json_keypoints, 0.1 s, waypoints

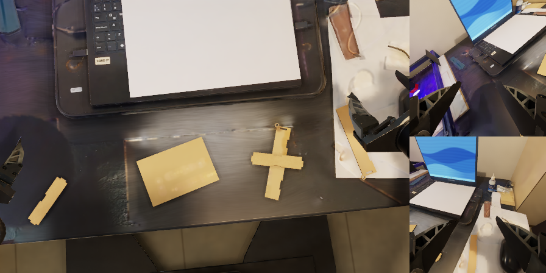R 355 -298 148, 77 22 -59, 27 -96 -1, 82. L 350 277 153, 72 -23 -66, -54 -78 -31, 76. Camera 145 -15 951, 20 -2 -98, -10 -99 0
{"right": {"points": [262.2, -324.8, 219.1, 341.2, -248.7, 148.6, 368.8, -347.1, 147.4]}, "left": {"points": [264.1, 304.5, 231.9, 324.0, 239.2, 137.6, 376.0, 314.4, 167.9]}}

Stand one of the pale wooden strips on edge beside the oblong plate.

{"left": {"points": [261.5, 289.9, 231.0, 298.7, 251.9, 114.7, 368.3, 279.1, 161.5]}}
